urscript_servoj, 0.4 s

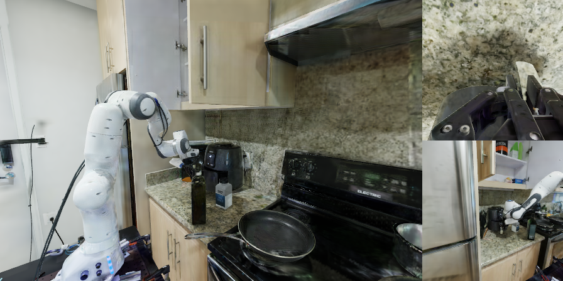R joints -14 11 38 -128 -28 149 45, 552 227 116, 26 -2 -97, 3 100 -1, 20. Camera -43 -740 544, 61 78 -14, 79 -62 0
servoj([-0.2473, 0.1985, 0.6600, -2.2383, -0.4958, 2.6044, 0.7882])
rq_move(197)

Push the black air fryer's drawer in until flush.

servoj([-0.2834, 0.2653, 0.6381, -2.1614, -0.4876, 2.6105, 0.6678])
rq_move(198)
